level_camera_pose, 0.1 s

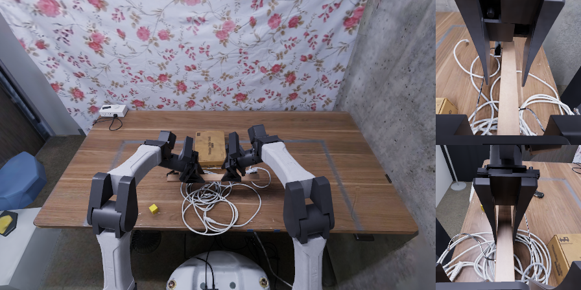R 12 693 526, -87 49 4, 2 -6 100, 53. L -73 715 523, 89 46 0, -1 0 -100, 26. Camera 837, -1 71 70, 100 2 0
R503673381413549504502494600053 L482679381589546500499500400026

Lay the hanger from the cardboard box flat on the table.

R503677380413550502502499600053 L482679381589546500499500400000
